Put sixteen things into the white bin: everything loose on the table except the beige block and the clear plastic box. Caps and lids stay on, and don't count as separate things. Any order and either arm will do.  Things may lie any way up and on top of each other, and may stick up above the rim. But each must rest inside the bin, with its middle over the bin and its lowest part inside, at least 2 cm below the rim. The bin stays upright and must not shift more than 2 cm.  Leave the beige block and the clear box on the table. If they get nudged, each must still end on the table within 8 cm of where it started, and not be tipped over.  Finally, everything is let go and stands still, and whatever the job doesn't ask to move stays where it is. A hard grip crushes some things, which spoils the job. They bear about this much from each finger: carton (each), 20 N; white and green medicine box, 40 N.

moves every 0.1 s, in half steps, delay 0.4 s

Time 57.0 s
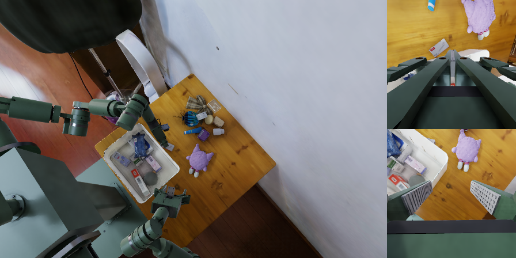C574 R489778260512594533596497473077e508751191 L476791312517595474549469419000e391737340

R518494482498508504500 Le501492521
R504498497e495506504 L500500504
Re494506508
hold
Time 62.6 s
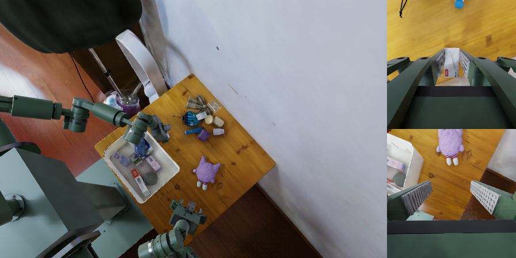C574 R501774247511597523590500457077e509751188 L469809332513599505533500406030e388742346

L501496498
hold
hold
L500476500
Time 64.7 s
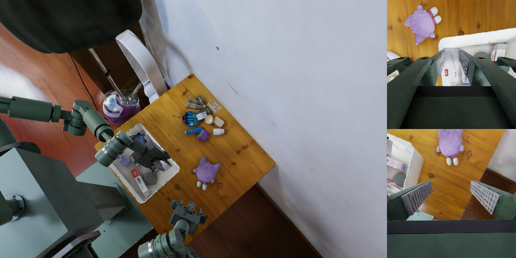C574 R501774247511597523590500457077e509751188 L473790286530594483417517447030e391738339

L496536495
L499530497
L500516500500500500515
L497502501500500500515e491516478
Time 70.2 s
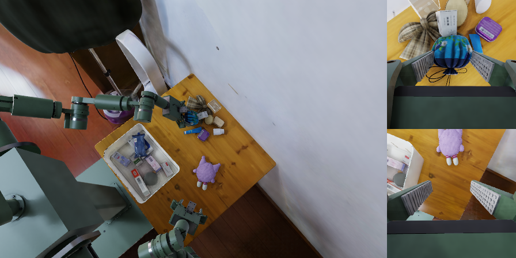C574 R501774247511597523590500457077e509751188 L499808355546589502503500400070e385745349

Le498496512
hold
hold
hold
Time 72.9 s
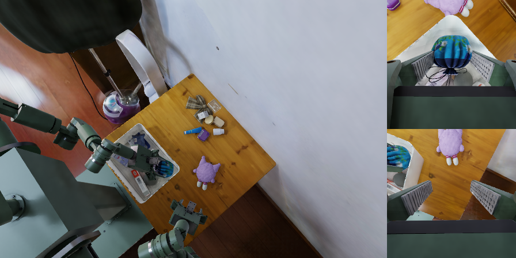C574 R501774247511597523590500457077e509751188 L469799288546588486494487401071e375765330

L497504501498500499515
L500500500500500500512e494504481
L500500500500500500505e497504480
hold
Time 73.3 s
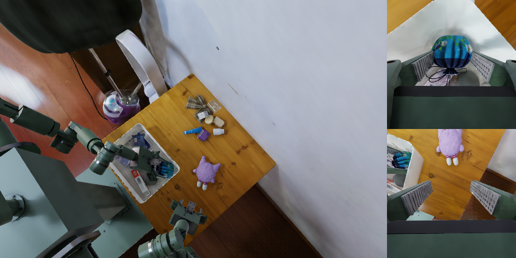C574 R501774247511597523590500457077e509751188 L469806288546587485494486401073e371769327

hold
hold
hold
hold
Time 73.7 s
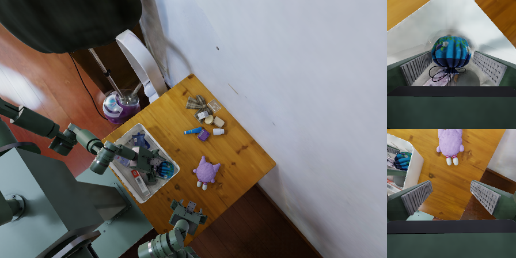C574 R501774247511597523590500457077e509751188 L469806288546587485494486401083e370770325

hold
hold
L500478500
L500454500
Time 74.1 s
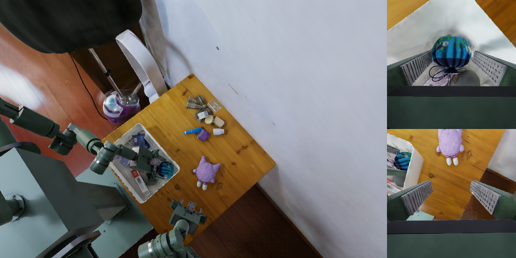C574 R501774247511597523590500457077e509751188 L469806288546587485494486401083e370769325

L504422502
L505396503
L530422538506492492490
L553456577511486488490
L558486593514484487480
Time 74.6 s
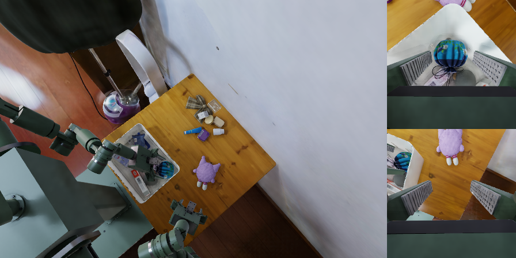C574 R501774247511597523590500457077e509751188 L468796288546588485494486401083e374766325

L562504597516482486488
L561510599515482488482
L561510599515482488489
L559510600514482489493
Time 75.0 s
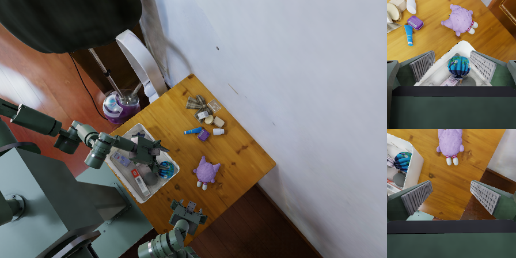C574 R501774247511597523590500457077e509751188 L478785302554584496502493400067e379760328

L559510600516484490500
L561508599517484489500
L561508599517484489500
L558510597518486491500
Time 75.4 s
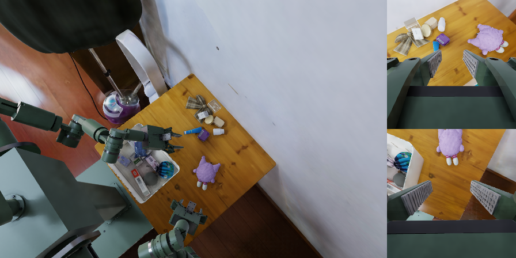C574 R501774247511597523590500457077e509751188 L492787324561578513516504401047e380759334

L555508594517486493500
L541504569512490495500
L526502545509494496500
L513502523504496497500e505494494
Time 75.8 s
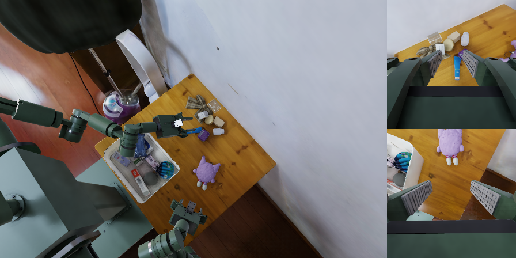C574 R501774247511597523590500457077e509751188 L504789343564571529527514405047e382756339

L503500504
hold
hold
hold
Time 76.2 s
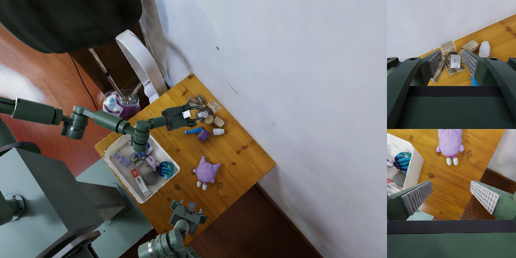C574 R501774247511597523590500457077e509751188 L512790357565565539534521408047e384751340

L506522501502498501500
L515544501504498502500
L518552505
L517556511
L512542508
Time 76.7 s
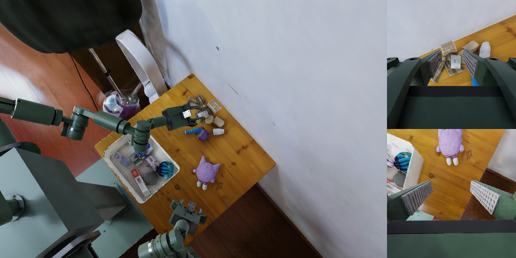C574 R501774247511597523590500457077e509751188 L513792357564565540535521409047e385750339

L506526505
L504512502500498500483
L502502501500498500483
L503500499500500500488
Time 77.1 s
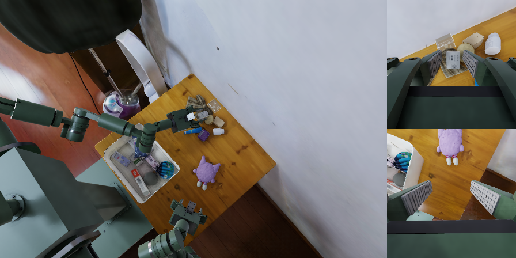C574 R501774247511597523590500457077e509751188 L517803358564565541535522409047e387748337

hold
hold
hold
L498488499
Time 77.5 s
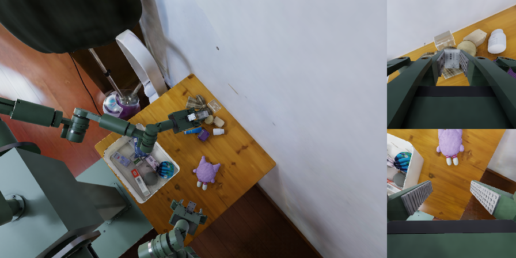C574 R501774247511597523590500457077e509751188 L517805359564565541535523409029e387747336

L500474500
L502464501
L500454500
L500462500
L502472501
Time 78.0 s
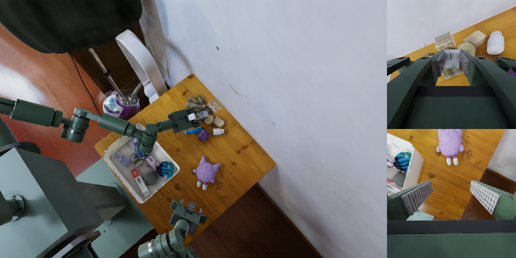C574 R501774247511597523590500457077e509751188 L517802359563565541536522409029e387747336

L502486501
hold
hold
hold
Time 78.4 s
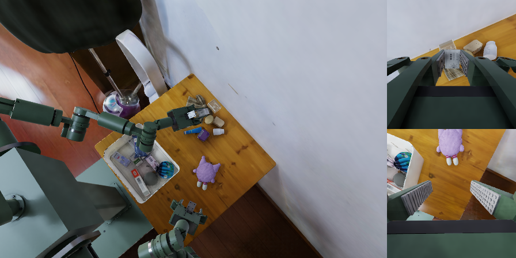C574 R501774247511597523590500457077e509751188 L517794359563565541536522409029e388746337

L496476495500502500500
L492454494499504502500
L471442469491514504500
L447432446486524506500
L431454433483530511500
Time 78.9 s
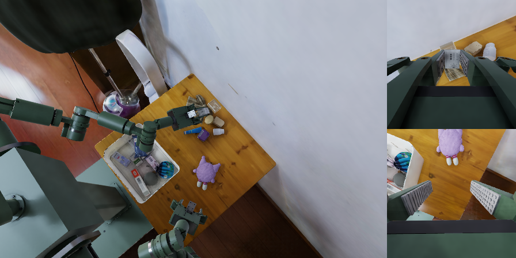C574 R501774247511597523590500457077e509751188 L517792359564565541535522409029e388746338

L421476421481536515500
L419486418481538515500
L416494418482538518500e488508528
L416496418485538519500e496496525
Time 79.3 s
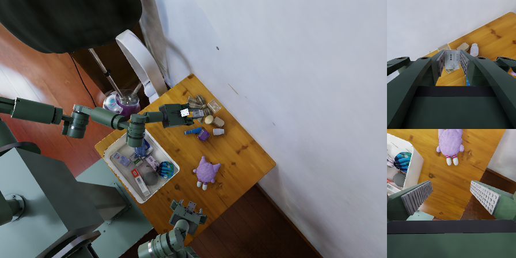C574 R501774247511597523590500457077e509751188 L506779347564573523517515403029e385750342

L417494421487540520500
L416494418489540521500
L416492418491540522500
L416492418493542523500
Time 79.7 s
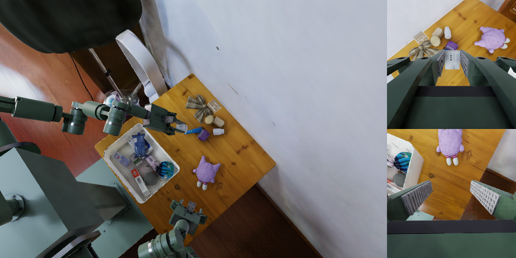C574 R501774247511597523590500457077e509751188 L486778328555583494486502401029e382752346

L416492418493542523500
L418506419494542524500
L418520419497542523500e514480491
L429550432499536520500e501500498
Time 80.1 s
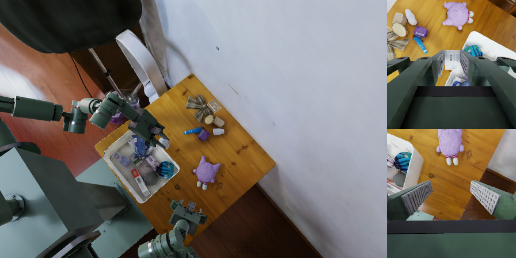C574 R501774247511597523590500457077e509751188 L467777310533590472455489411029e384749346

L443580450502530517500
L465584468502518510500
L483580485500508504500
L489564494
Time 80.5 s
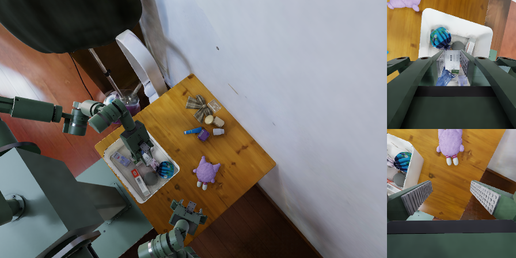C574 R501774247511597523590500457077e509751188 L449782293507593463433477430030e386747343

L496548500
L499536502
L500530500
L500516500500500500515
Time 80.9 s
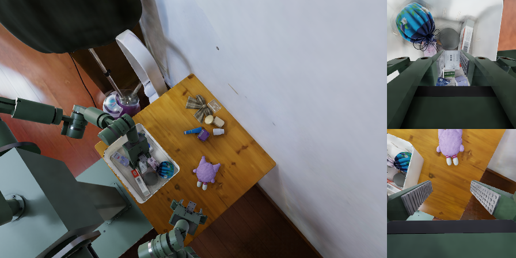C574 R501774247511597523590500457077e509751188 L444798288499593464428474436029e383752341

L497502501500500500515
L500500500500500500512
hold
hold
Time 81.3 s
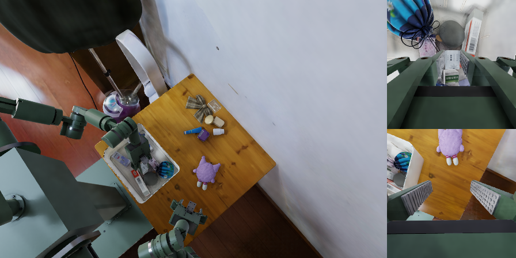C574 R501774247511597523590500457077e509751188 L444805288499593464428474436031e381755342

hold
L502476501
L503452504
L520426517502488496500
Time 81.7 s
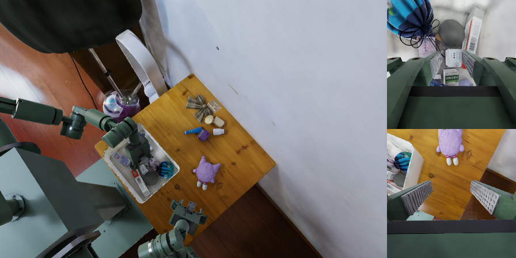C574 R501774247511597523590500457077e509751188 L444805288499593464428474436042e381755342

L538406531501476494500
L560424554503464490500
L578446572506454488500
L584472577506450488500
L588492582507448486500e500486527
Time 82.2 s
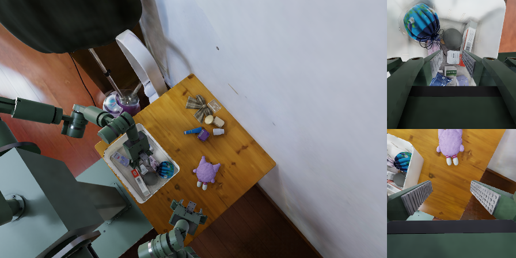C574 R501774247511597523590500457077e509751188 L447792291502593464432475431042e384750342

L587498585510446489500e504482522
L586500587512446490500
L586506583514448491500
L584514582513448493500
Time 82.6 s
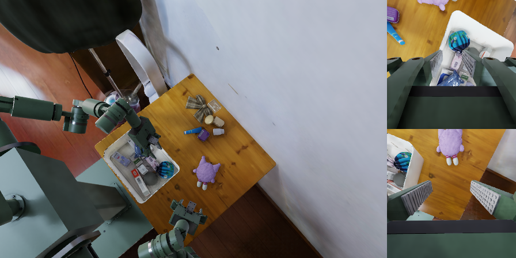C574 R501774247511597523590500457077e509751188 L467782309526593475464485408042e387744346

L572538569512456495500
L562562559511464497500
L534558535505480498500
L508550511502494501500
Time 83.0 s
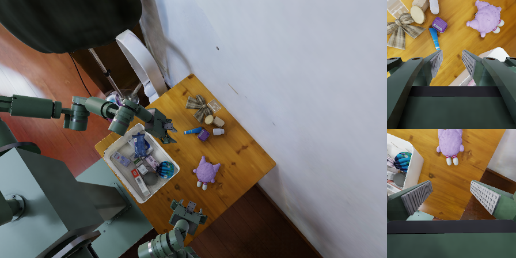C574 R501774247511597523590500457077e509751188 L484784326538593495501494400042e388740347

L503528504
L500506500e500498509
Le499498511
hold
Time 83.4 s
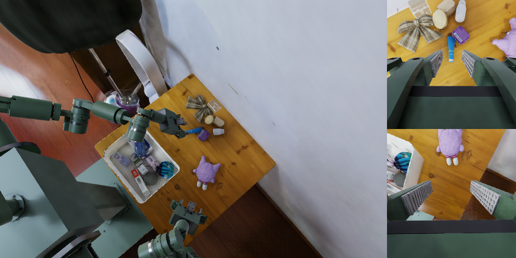C574 R501774247511597523590500457077e509751188 L495796337539591509523500403042e390738343

hold
hold
hold
hold
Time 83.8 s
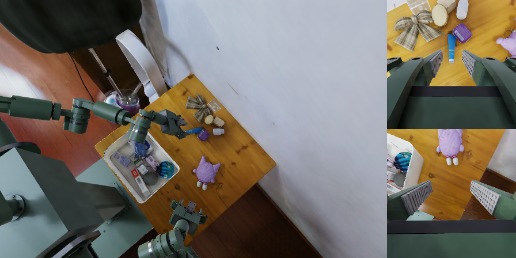C574 R501774247511597523590500457077e509751188 L495797337539592509523500403042e390738344

L506520505500498500496
L513542509
L512554506
L512558504
L508544502
L504528502
L500514500500500500495
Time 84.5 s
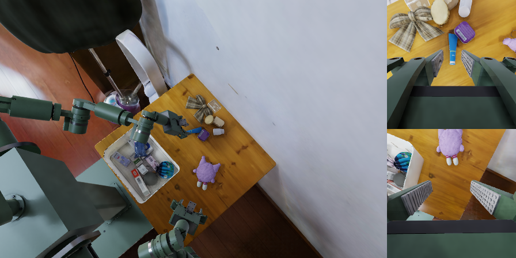C574 R501774247511597523590500457077e509751188 L497805338539591509524500403039e390738343

L498502499500500500495
L500500500500500500490
L502500501500500500490
L500500500500500500490
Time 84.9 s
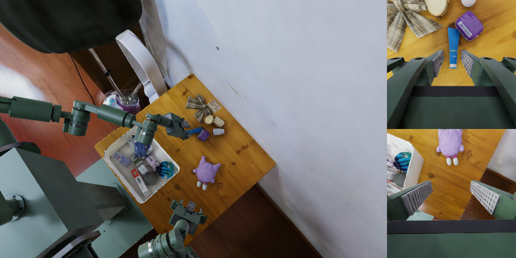C574 R501774247511597523590500457077e509751188 L499812338539592509524500403038e390739341

L500500500500500500490
L500500500500500500490
L500500500500500500490
L500500500500500500495
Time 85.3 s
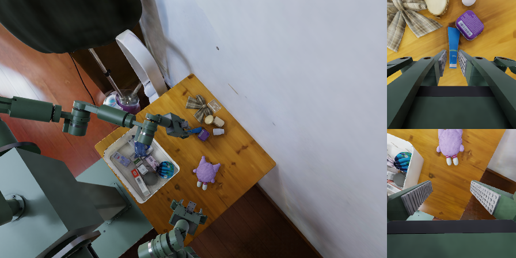C574 R501774247511597523590500457077e509751188 L499812338539592509524500403024e390739341

L500500500500500500495
L500488500500500500495
L500474500500500500505
L502462501
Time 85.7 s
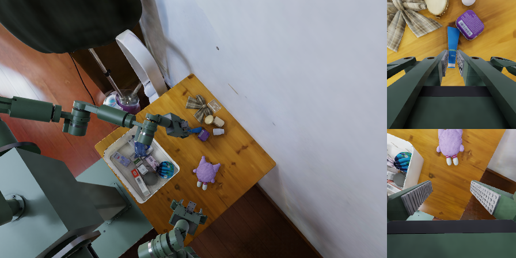C574 R501774247511597523590500457077e509751188 L499812338539592509524500403019e390739341

L502454501
L501462498
L501472498
L500486500
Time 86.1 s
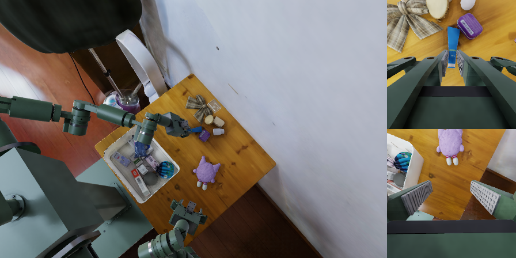C574 R501774247511597523590500457077e509751188 L498808338539592510524500403019e391738342

hold
hold
hold
L497474496500502500500
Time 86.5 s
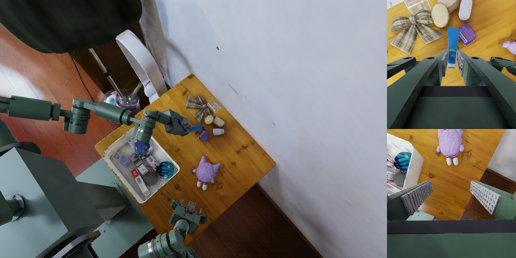C574 R501774247511597523590500457077e509751188 L499801338539592510524500403019e392735342

L493448492500504500500
L466434466498518499500
L438428441496530500500
L423454427493536501500
L415476416493542501500
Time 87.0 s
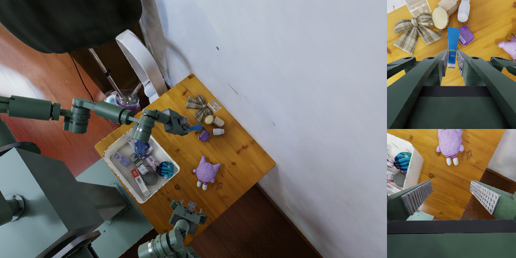C574 R501774247511597523590500457077e509751188 L498795337539592509522500403019e391736344

L410488413493544501500
L407492414493542501500
L407494414494542503500
L410492413493544505500
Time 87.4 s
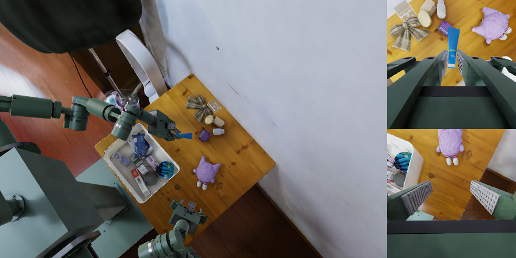C574 R501774247511597523590500457077e509751188 L483784324539592496498496400019e388741347

L410492413494542503500
L407492414494542503500e492528467
L409510415495542506500e489534460
L412528414495542506500
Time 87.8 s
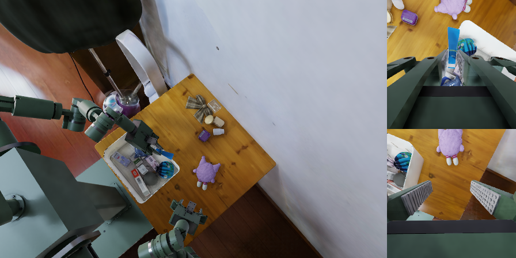C574 R501774247511597523590500457077e509751188 L463782304533592478465491407019e383750348

L434552436495532504500
L457572457498520504500
L473566477499510502500e465546477
L487552491500504500500e467542472
